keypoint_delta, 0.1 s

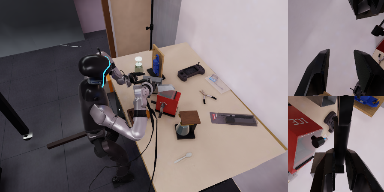R 59 728 683, 45 48 75, -19 -77 60, 15. L 2 743 763, 89 -38 -24, 26 87 -41, 35. Camera 965, 0 77 64, 100 0 0

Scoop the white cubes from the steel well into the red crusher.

R509509546533423520535442495 L501498498500501498496494502
